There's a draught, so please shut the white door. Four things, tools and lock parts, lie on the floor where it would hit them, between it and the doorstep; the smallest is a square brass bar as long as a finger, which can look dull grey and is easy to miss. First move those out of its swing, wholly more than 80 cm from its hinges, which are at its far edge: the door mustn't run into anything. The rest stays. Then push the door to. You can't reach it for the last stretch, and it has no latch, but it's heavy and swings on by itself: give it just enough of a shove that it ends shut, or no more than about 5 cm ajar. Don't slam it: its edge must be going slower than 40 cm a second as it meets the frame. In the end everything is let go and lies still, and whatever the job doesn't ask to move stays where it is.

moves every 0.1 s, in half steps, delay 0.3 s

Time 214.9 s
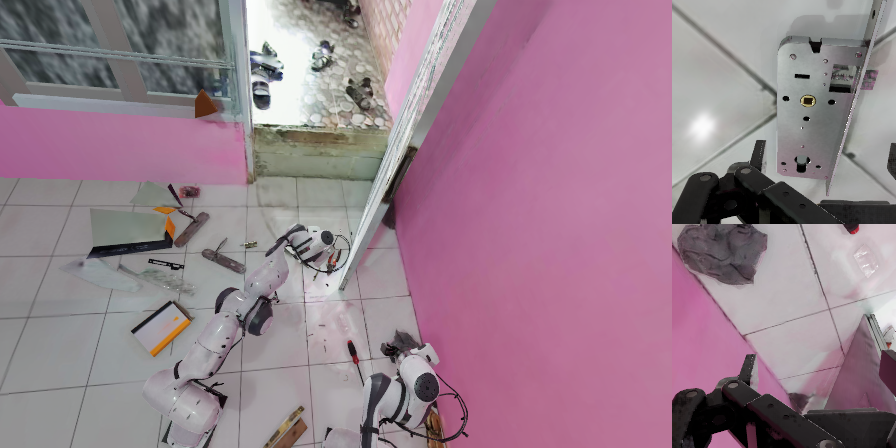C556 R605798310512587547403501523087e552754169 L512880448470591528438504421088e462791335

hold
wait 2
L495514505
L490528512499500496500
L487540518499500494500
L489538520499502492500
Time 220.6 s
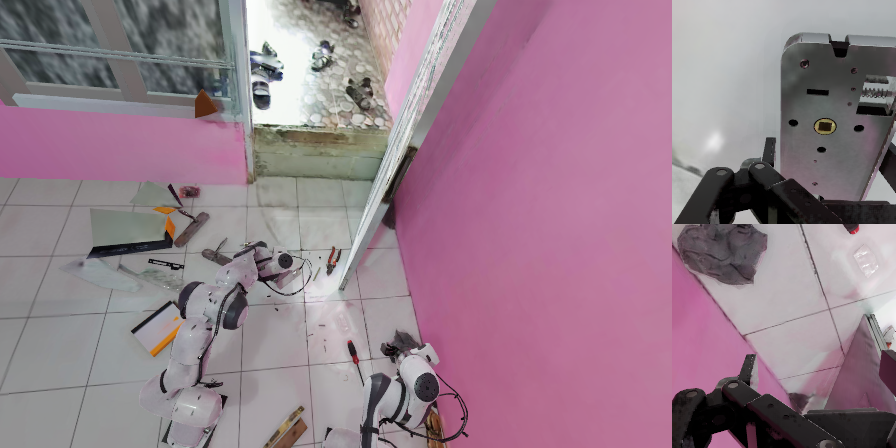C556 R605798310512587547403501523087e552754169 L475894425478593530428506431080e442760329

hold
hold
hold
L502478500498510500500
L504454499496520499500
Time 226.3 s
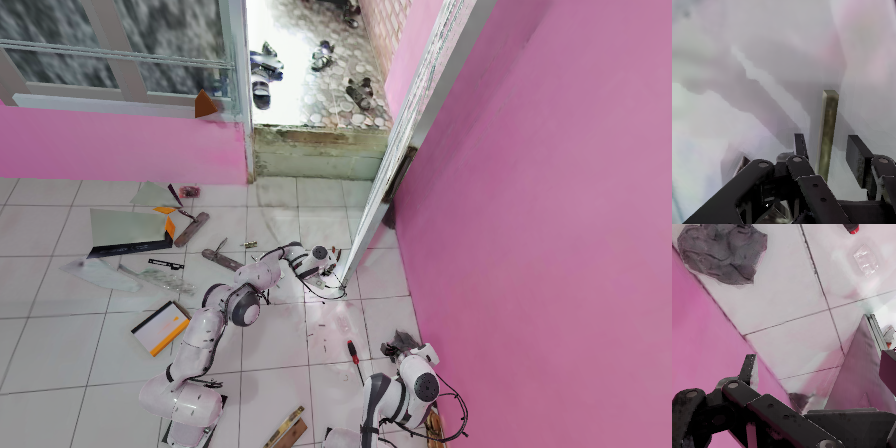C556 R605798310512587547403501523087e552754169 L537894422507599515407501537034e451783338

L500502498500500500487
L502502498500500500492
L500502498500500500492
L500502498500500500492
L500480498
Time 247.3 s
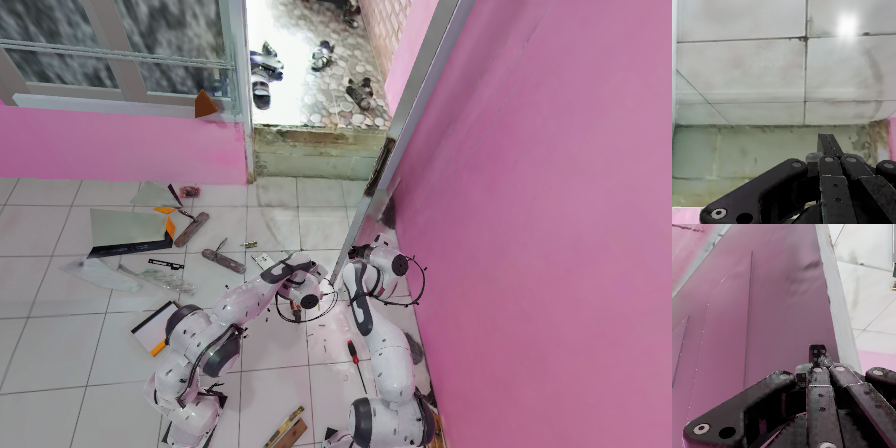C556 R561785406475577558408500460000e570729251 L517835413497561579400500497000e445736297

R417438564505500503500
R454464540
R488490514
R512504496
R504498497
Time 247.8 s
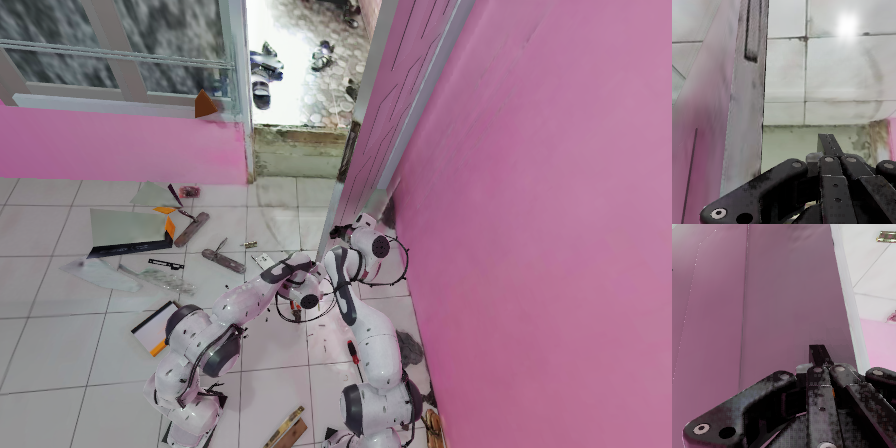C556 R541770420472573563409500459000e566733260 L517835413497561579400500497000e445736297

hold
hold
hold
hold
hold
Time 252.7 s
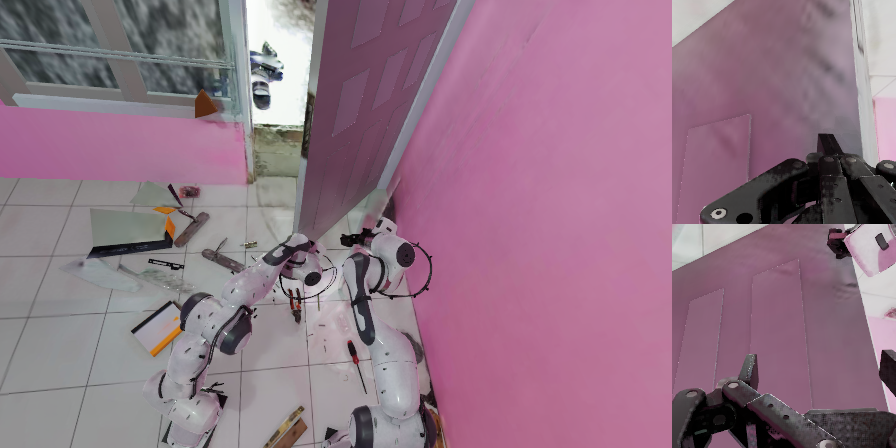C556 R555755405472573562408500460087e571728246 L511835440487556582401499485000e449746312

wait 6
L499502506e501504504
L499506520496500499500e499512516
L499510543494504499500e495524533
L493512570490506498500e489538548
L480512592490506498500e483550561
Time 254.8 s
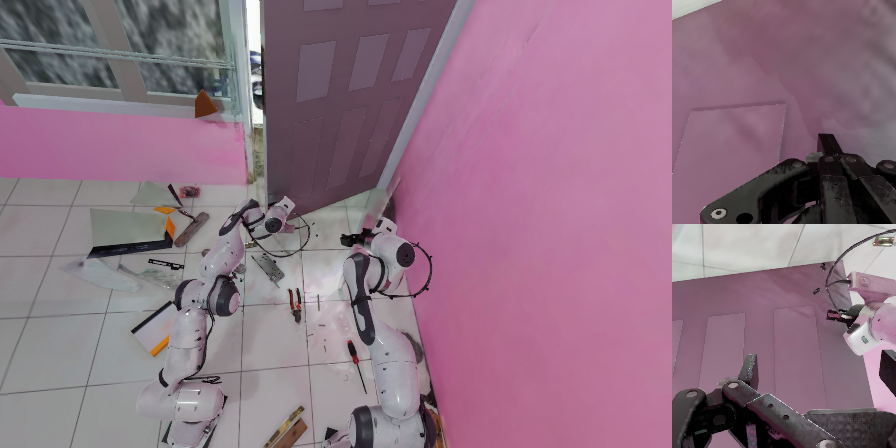C556 R555755405472573562408500460087e571728246 L477835496505559580401513497000e430780341

L301468545520488497500e448572506
L328476525518490499500e458558503
L372484512512492500500e472542500
L428488505506496499500e488524500
L480492503e500508500
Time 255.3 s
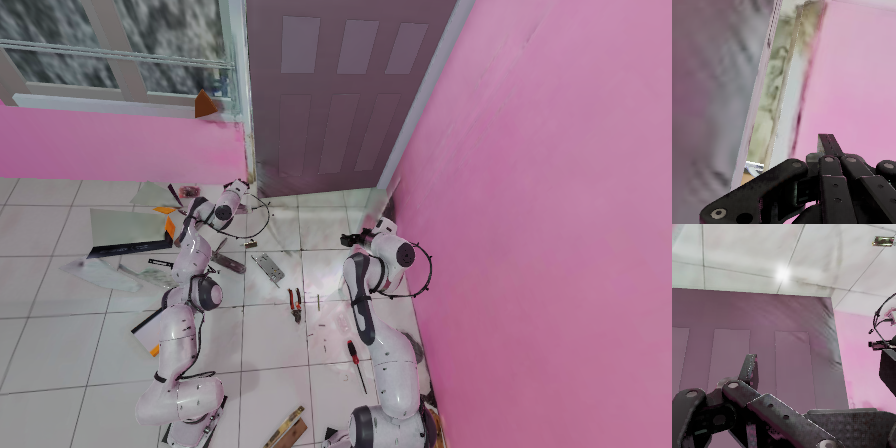C556 R555755405472573562408500460087e571728246 L422827514499544590402518491000e413799346

L504496501
L504498501
hold
hold
hold
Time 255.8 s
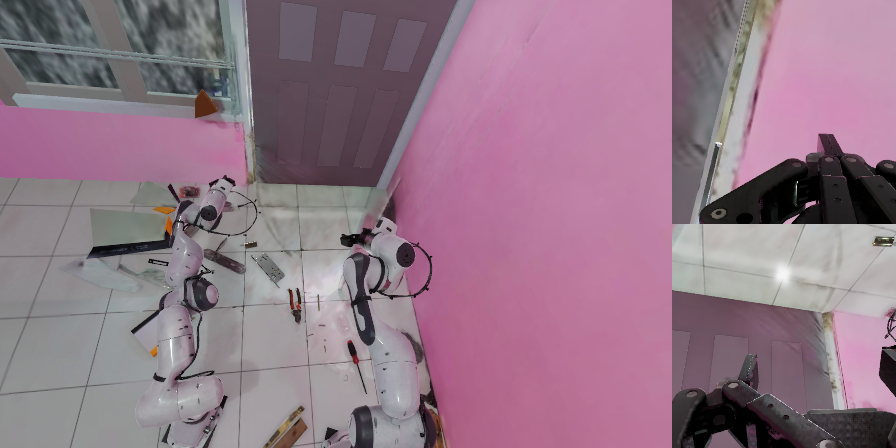C556 R555755405472573562408500460087e571728246 L409825515497540592402519489000e410805346

hold
hold
L502482488500500500540
L502466475500500500540
L500450460500500500540
L497448454500498500540
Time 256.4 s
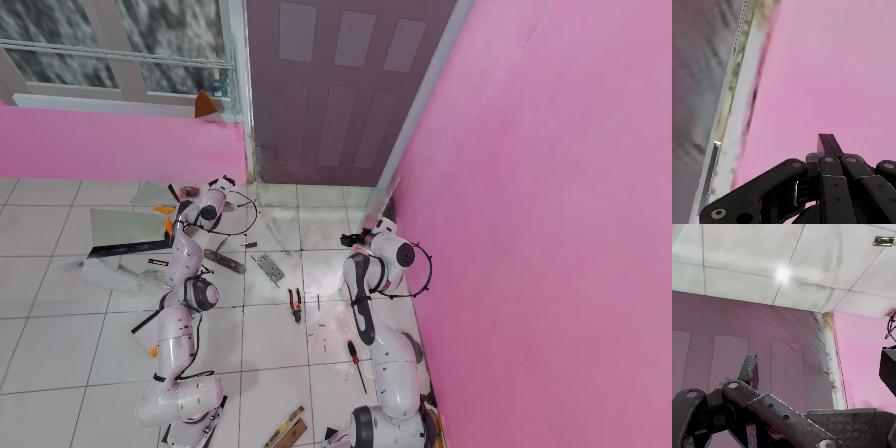C556 R555755405472573562408500460087e571728246 L409825515497540592402519489001e409802345

L508462458500500500540
L507468467498500500540
L503484481498500498540
L497500492500500498538
L498508498500500500529
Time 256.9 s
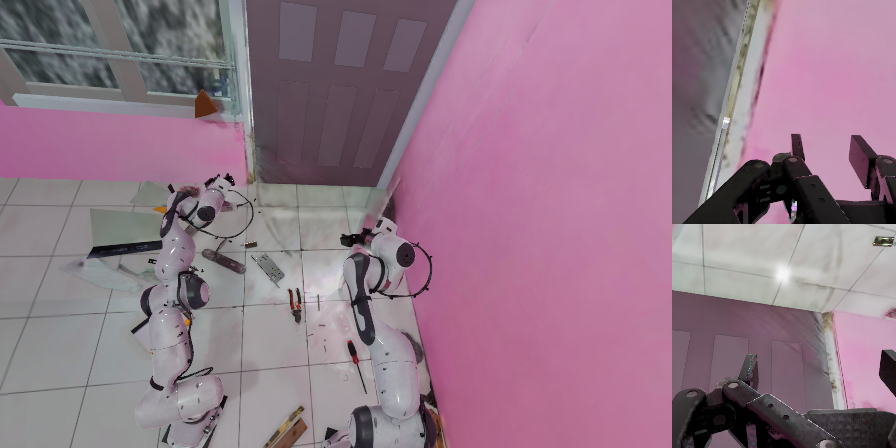C556 R555755405472573562408500460087e571728246 L409812507496539592402519488045e405782341

L500504498500502500520
L500498498500500500510
hold
hold
hold
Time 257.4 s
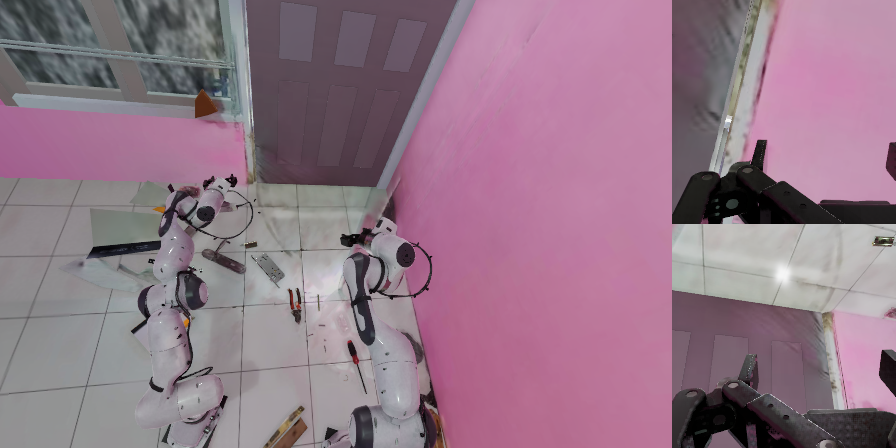C556 R555755405472573562408500460087e571728246 L410811506497540592403519488087e405778339

hold
hold
hold
hold
hold
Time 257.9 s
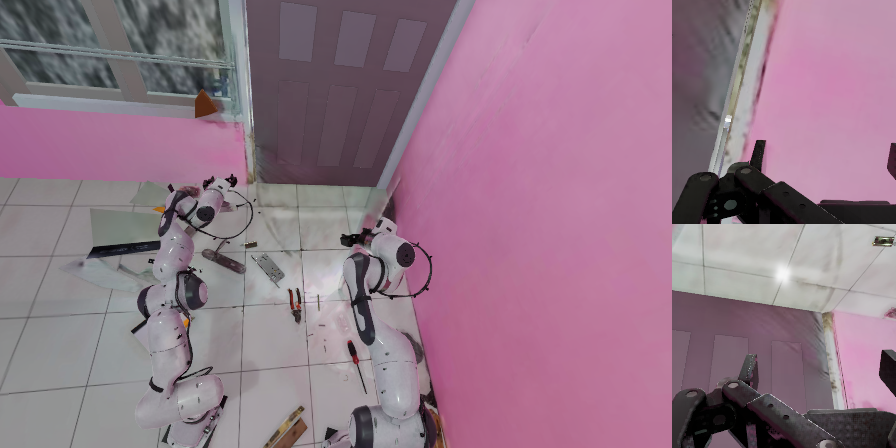C556 R555755405472573562408500460087e571728246 L409811506497540592403519488088e405778339

hold
hold
hold
hold
hold
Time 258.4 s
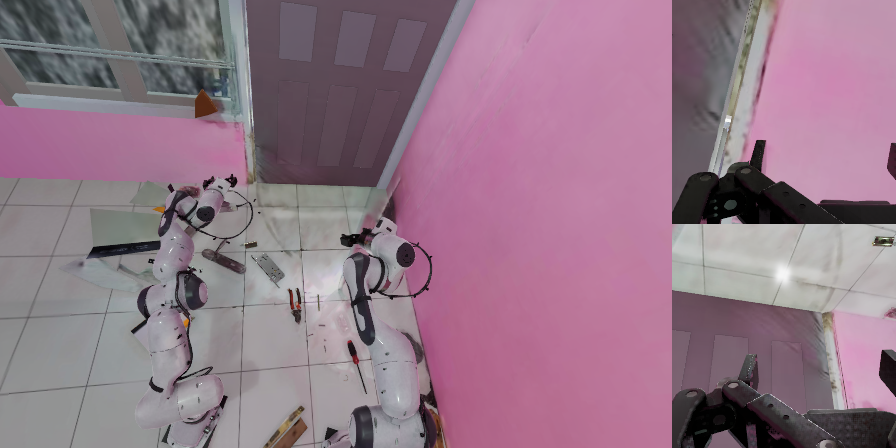C556 R555755405472573562408500460087e571728246 L409811506497540592403519488088e405778339

hold
hold
hold
hold
hold
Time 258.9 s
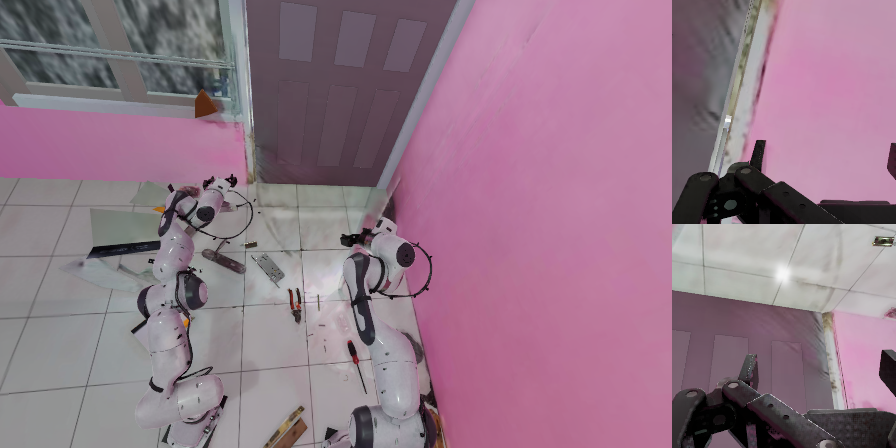C556 R555755405472573562408500460087e571728246 L409811506497540592403519488088e405778339

done
